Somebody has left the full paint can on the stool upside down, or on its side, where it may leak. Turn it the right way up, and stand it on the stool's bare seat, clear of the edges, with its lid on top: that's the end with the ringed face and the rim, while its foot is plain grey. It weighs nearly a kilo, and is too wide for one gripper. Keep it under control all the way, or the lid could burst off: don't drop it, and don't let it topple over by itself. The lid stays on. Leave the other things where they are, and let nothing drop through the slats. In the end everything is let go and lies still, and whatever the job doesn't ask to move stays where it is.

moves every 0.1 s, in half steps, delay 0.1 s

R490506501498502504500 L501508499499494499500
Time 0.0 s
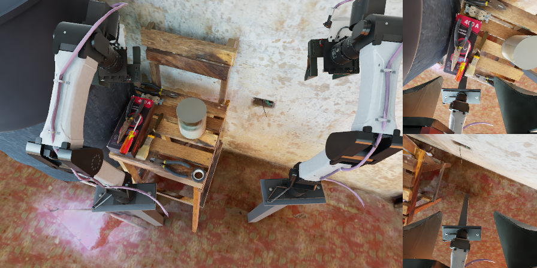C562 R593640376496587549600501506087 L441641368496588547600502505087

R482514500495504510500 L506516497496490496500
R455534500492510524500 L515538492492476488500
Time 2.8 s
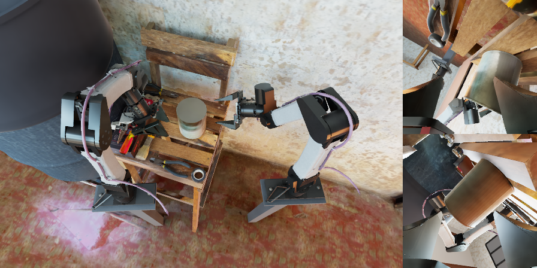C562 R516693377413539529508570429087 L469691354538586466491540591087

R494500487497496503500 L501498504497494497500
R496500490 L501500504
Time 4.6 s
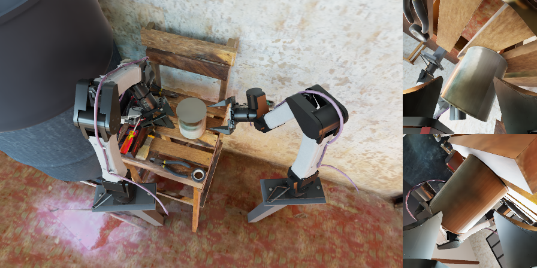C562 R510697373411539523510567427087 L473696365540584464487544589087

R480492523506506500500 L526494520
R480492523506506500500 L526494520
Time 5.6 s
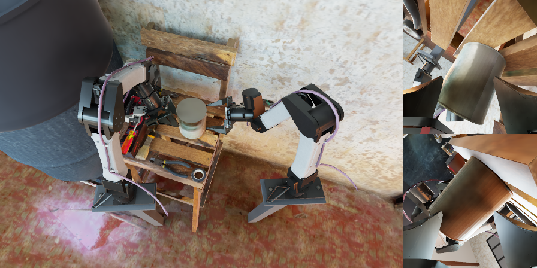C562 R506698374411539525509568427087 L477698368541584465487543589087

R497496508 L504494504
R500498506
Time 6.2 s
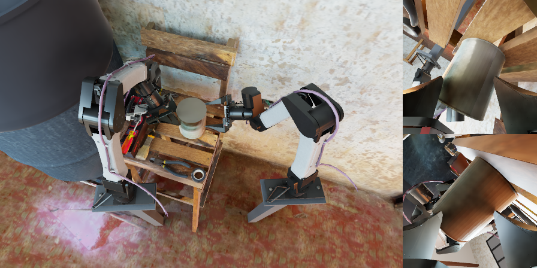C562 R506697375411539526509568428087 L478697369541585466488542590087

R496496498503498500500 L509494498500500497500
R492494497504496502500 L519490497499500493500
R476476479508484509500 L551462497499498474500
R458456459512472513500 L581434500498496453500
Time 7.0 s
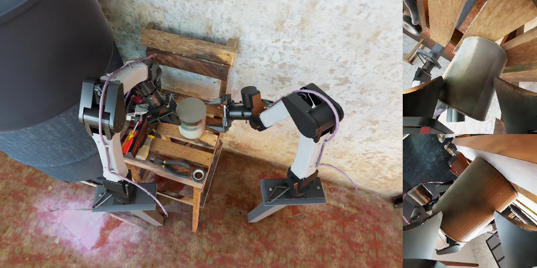C562 R505696375411539525509568427087 L479696368540585465487543589087

R453348435538464525500 L610306488519502416500
R454336434552468528500 L607290482532504413500
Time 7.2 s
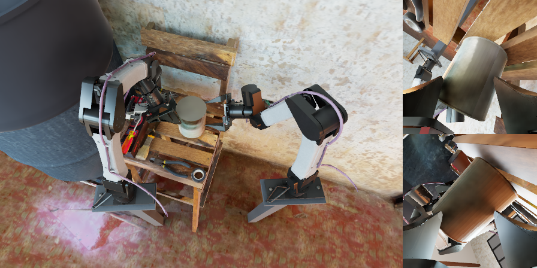C562 R505693375412540525510567427087 L479693368541584464487544589087

R454336431569468532500 L601286469546510405500
R460348426579470531500 L596292454555518400500
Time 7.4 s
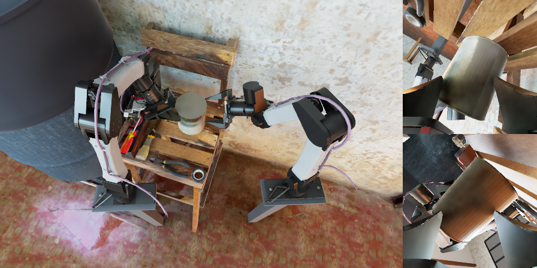C562 R505686375411535529508574433087 L479685369543586472488536593087

R464384417591468526500 L590326436564528395500
R464420409594468521500 L584362417565540396500
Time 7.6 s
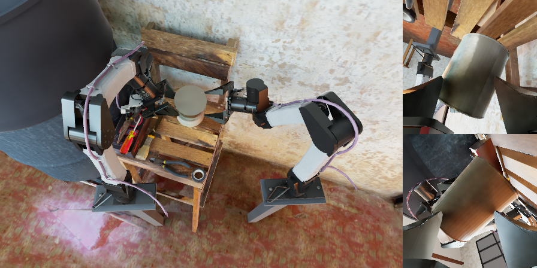C562 R505677376410524535503585448087 L478677370549587490491517598087

R464452409600464515500 L576398408566548400500
R465472413601464511500 L568418405568554405500
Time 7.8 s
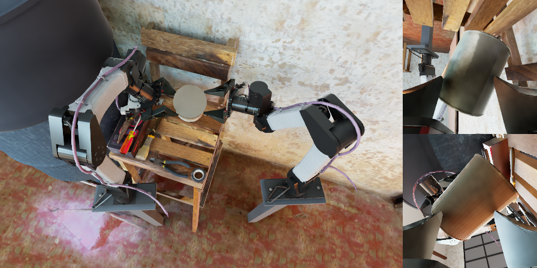C562 R505673374409513539500595468087 L478674369557582507496495600087

R465484419606460507500 L561434403567558410500
R465490419605458503500 L555444397566562417500
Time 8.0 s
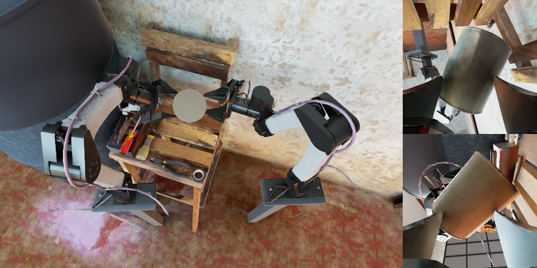C562 R504673373408502538499600491087 L478674369565573522500471596087

R466488420609456499500 L550452397566564427500
R469486420613456498500 L545456398566566436500
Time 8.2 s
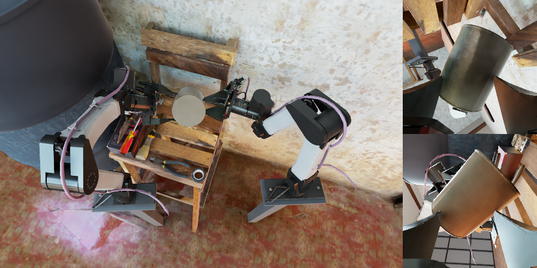C562 R504674371406495534499599514087 L478676369572561532503451587087

R469482426619454495500 L542462403568568444500
R468480434624454494500 L536466409568566453500
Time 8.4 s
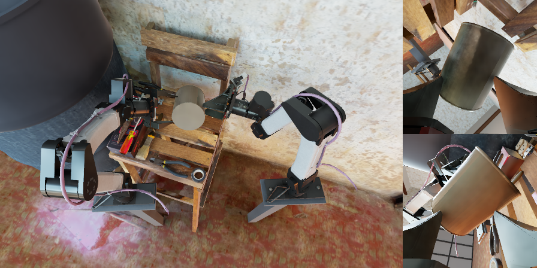C562 R503675369404491527501594535087 L478677368578549538506433574087

R465476440629452494500 L533470417570562461500
R466476444632452495500 L530478425570558470500
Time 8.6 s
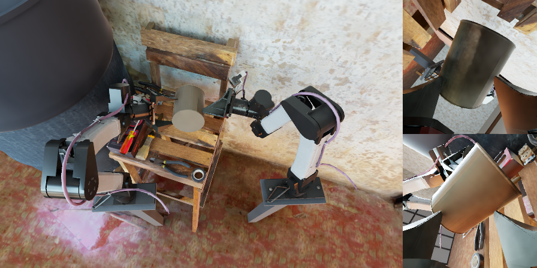C562 R503675367402489518501582557087 L478677367583536542508417556087

R465480446634452493500 L529488431568554480500
R466478444636450493500 L529492434567552488500
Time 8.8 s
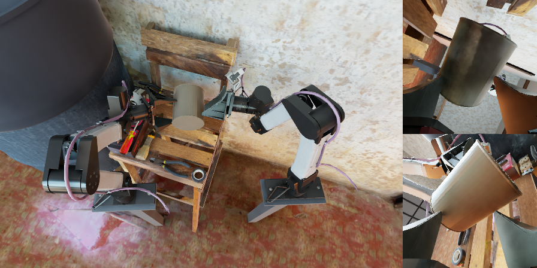C562 R502676367401491508501566575087 L478678368586525545509406534087

R468464443640448501500 L529482436574550496500
R465452443644444508500 L529476442581548503500
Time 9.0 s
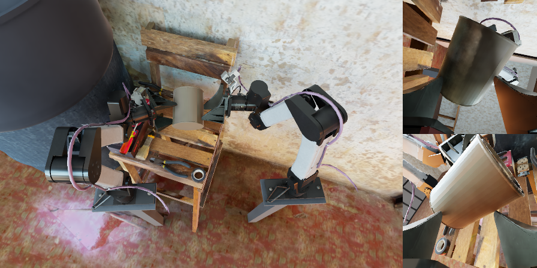C562 R502679367400499499499548587087 L478680367588517545512402514087

R462448440642440515500 L527476446587544511500
R458446435640438522500 L524478452594540518500
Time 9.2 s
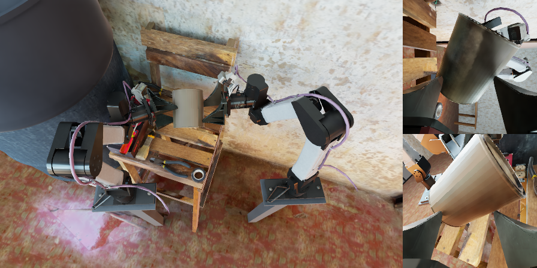C562 R502680367401506491493526596087 L478679367590511542516402491087

R457440428636434532500 L522478456598536528500
R455434420630428537500 L519478461601530535500
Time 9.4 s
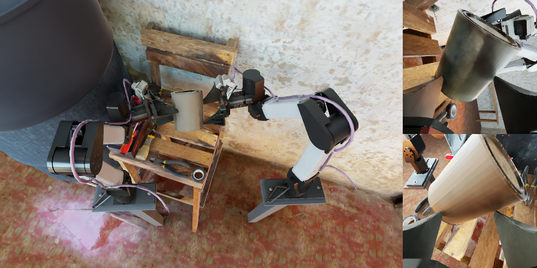C562 R502681367402513486486503599087 L479680365592509538521407471087

R452434417622424546500 L516476470602522543500
R451428415619422558500 L512474484605514546500
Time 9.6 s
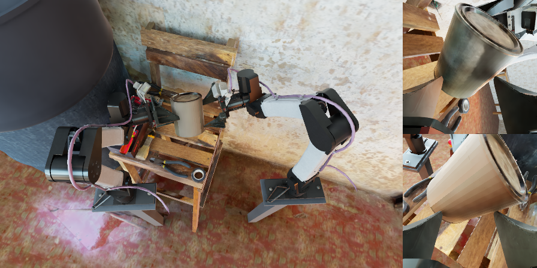C562 R501684366404520480477483596087 L479682361593513534528414456087

R451442415601424560500 L512482495595506544500
R452458414585426559500 L511488503583498541500
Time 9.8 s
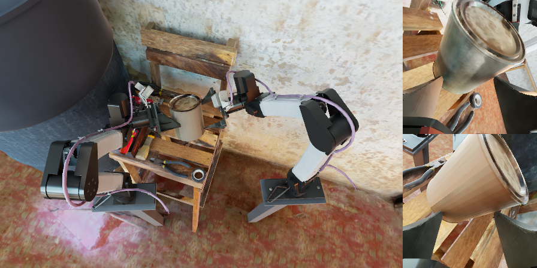C562 R500685365406523476469460586087 L479684358592518533536428441087

R453478411561430553500 L512502505565494533500
R456494403543432548500 L514512498551496524500
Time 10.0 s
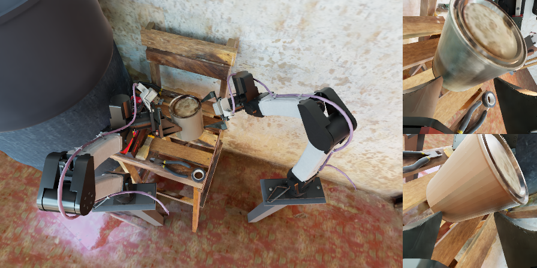C562 R500687367406524475465443575087 L479686358590524537544442431087

R459502397526436541500 L517514498538502512500
R464502390512440538500 L520514495530508503500
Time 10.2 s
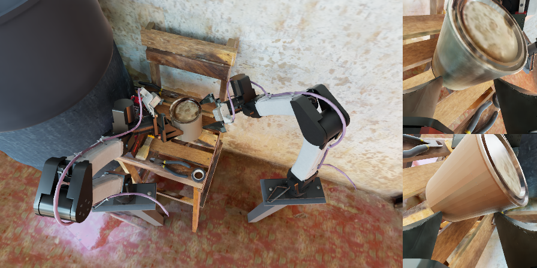C562 R498692368407525473464435566087 L479691358586529542551451429087

R468498389504444534500 L523506498524512497500
R471496384497444530500 L524504497517514492500
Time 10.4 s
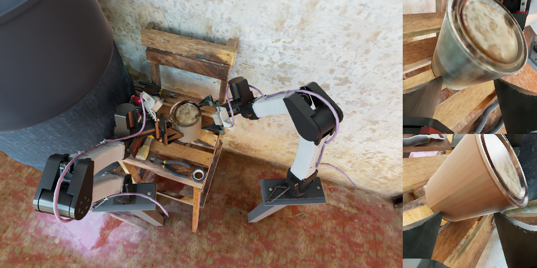C562 R498696369407525473464431563087 L479695358584530545554456428087

R476492395494452524500 L523500493513514494500
R480492408495458521500 L518500490510512496500
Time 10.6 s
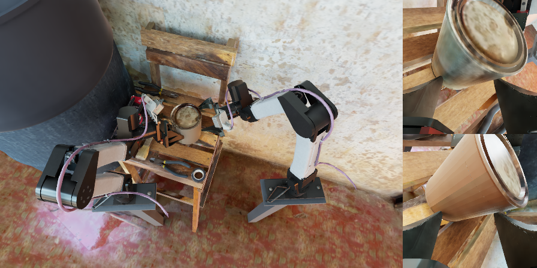C562 R498700369407525473464431562087 L479699358584530545554457428087

R487492431495470515500 L512500484509510498500
R496502453497480508500 L507510478504510499500
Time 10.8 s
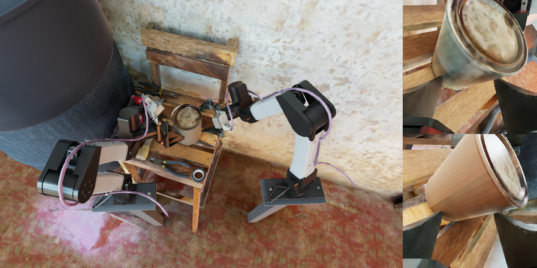C562 R498701369407525474464431563087 L479700358584530545554457428087

R506506473497488505500 L502514472503510500500
R516512491499496501500 L495518464501510501500
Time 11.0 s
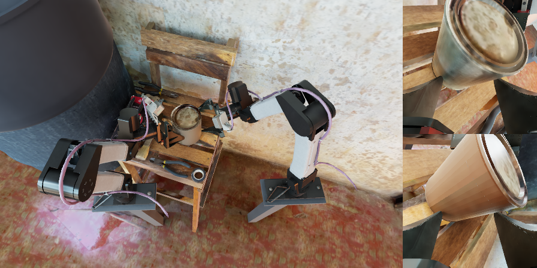C562 R498701369407525473464431563087 L479700358584530546555457428087

R516510491 L496514466501510501500
R513510488497494503500 L498512467500510500500
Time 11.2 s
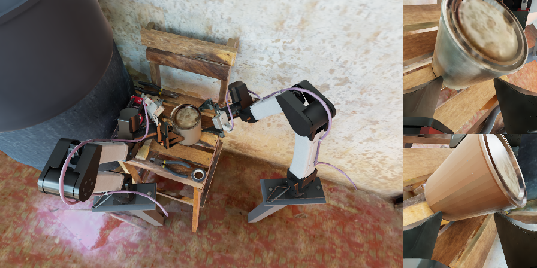C562 R498701369407525474464430562087 L479701357584530545554457428087

R511506485497494503500 L499510474501508499500
R509506484494494503500 L499510474501508499500
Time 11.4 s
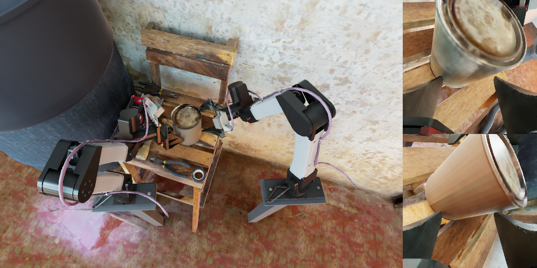C562 R498702370407525474464430561087 L479701357584531544553457427087

R509506484494494503500 L499510474501508499500
R509506484494494503500 L499510474501508499500
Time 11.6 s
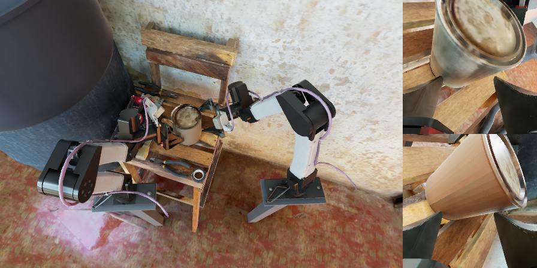C562 R498702370407525474463430561087 L479701356585530544553457427087

R509506484494494503500 L500506482
R508508485496496501500 L499502490
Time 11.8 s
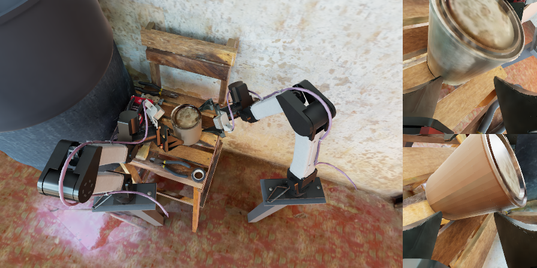C562 R499701369407525473464430561087 L479702354586530542551457426087

R505508485494496500500 L499500496
R503508489
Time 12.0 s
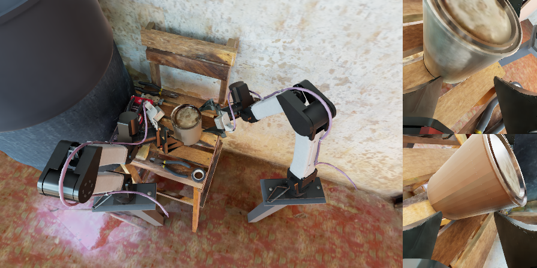C562 R499702369407524472464430561087 L479702353587530540550456425087

R502506493 L498498504
R500504494 L497498505
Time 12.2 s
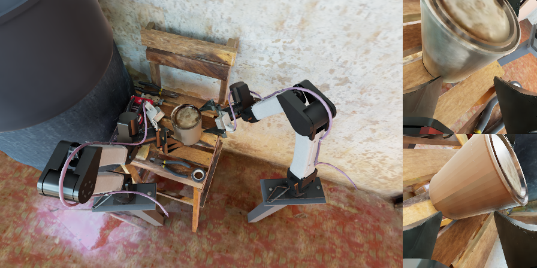C562 R500702369407524472463430562087 L479702353587530540549457425087

R500504494 L497498505
R499504496 L498500507
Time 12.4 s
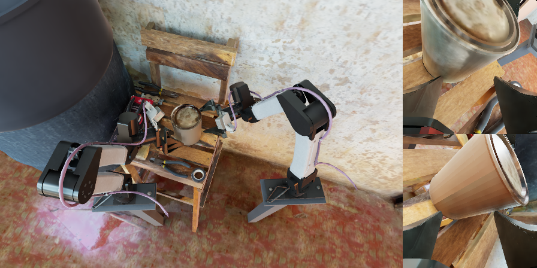C562 R500702369407524472463430562087 L479702353587529540549457425087

R499504496 L498500504
R499502496 L498502504
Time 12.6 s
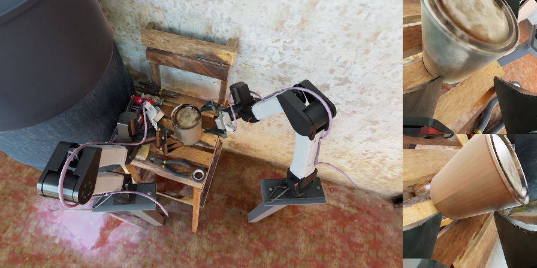C562 R500702368407524471463431562087 L479702353587529540550457424087

R499502496 L498502504
L498502504
L498502504
L498502504
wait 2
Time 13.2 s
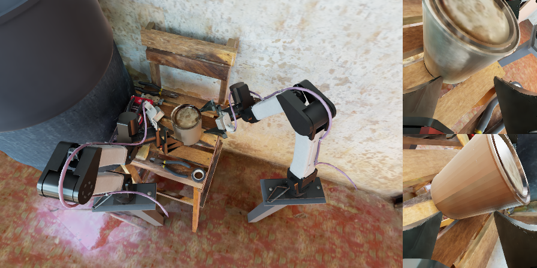C562 R500702368407524471463431562087 L479702353587529541550458424087

hold
hold
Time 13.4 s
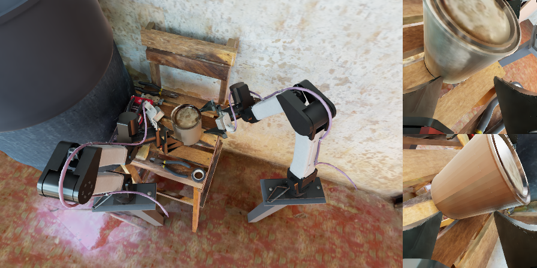C562 R500702368407524471463431562087 L479702353586529541550457425087

hold
hold
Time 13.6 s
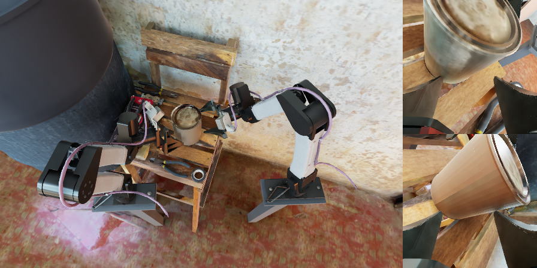C562 R500702368407524471463431562087 L479702353586530541550457425087

hold
R510498505 L491490492
R522494510 L481482482
R534486518 L476460473
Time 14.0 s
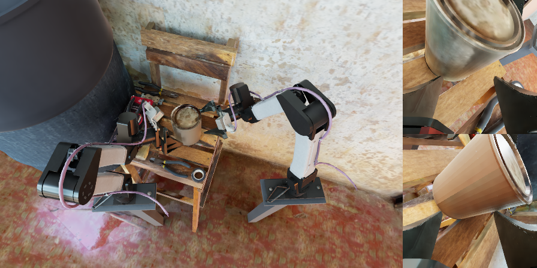C562 R501704367408525470462434564087 L477703352585532542552456427087

R539470529512500508500 L478446463509504498500
R542460538518502511500 L482432459510508496500
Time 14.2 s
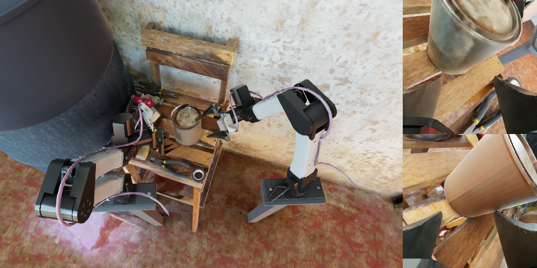C562 R504706365409526467458439568087 L474701350584533543554454429087

R543452548525504513500 L485420462514508495500
R538450552529506512500 L489416472517510495500
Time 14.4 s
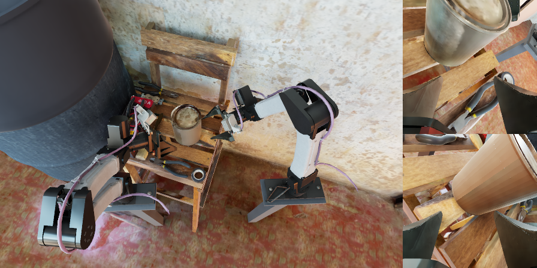C562 R508706363410524465458442569087 L472699345584535542555453431087

R532448554533506513500 L493416477520510495500
R520448555533506513500 L499438484516510497500
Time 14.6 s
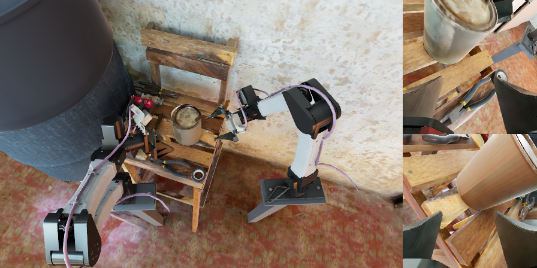C562 R511706363409524465458443570087 L470693343584533543554454430087

R508448554530504513500 L505456493516510497500
R501450550528504510500 L506470497510508496500
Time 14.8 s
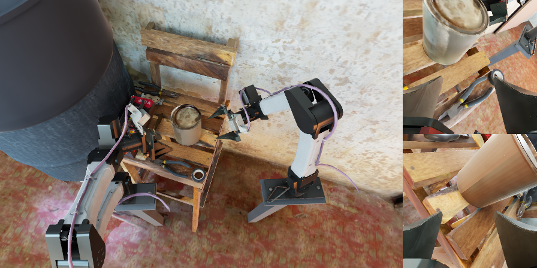C562 R512706364409524466458440569087 L470690342584532543554456428087

R501452550525506510500 L506476497507506496500
R503456548524506508500 L506476497507506496500
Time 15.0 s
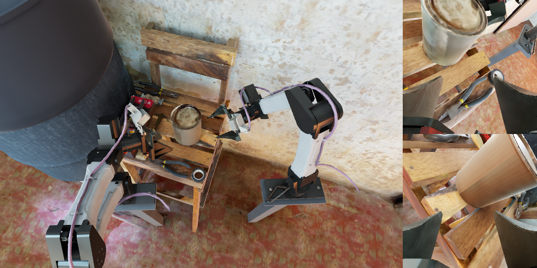C562 R512705364409524465458439567087 L470690342585531543553457427087

R503458548522506507500 L506476497507506496500
R501462540519506507500 L504480499506506497500
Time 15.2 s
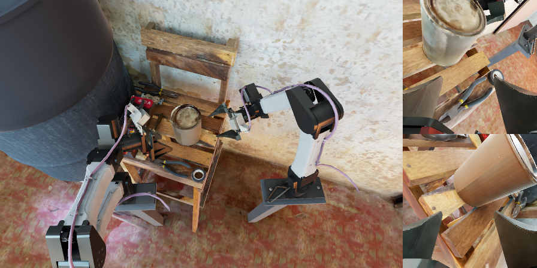C562 R512704366409524467460436566087 L470689342585531543552457426087

R502480523511504503500 L503486497
R502494509 L501494499
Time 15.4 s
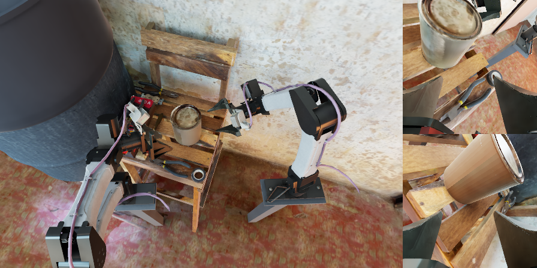C562 R512700369408523469462431562087 L471687342586529542551458425087

R503504503
R501504501
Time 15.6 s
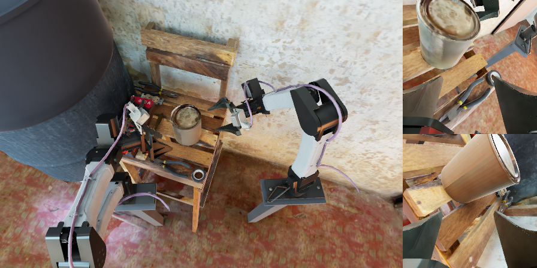C562 R512700370407523470463430561087 L471687342586529541550458424087

hold
hold
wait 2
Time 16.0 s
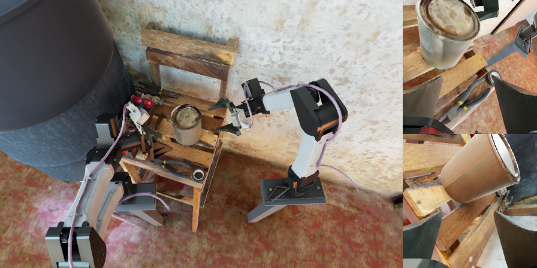C562 R512700370407523470463431562087 L471686342586529541550458424087

hold
hold
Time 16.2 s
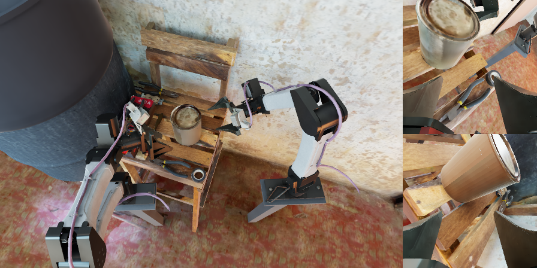C562 R512700370407523470463431562087 L471686342586529541550458424087

hold
hold
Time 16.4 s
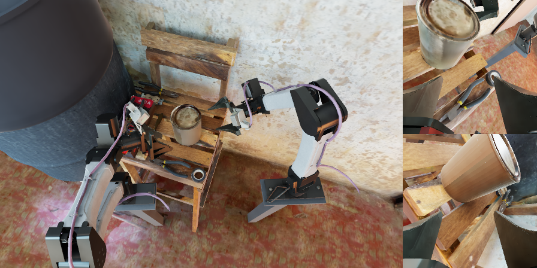C562 R512700370407524471463431562087 L471686342586529541550458424087

hold
hold
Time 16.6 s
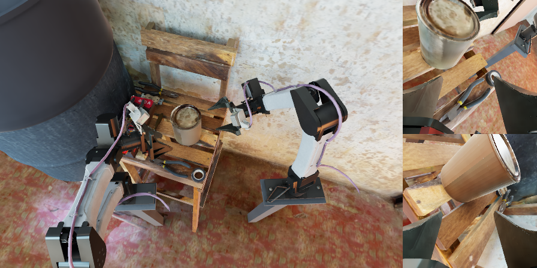C562 R512700370407524471463431562087 L471686342586529541550458424087

hold
hold
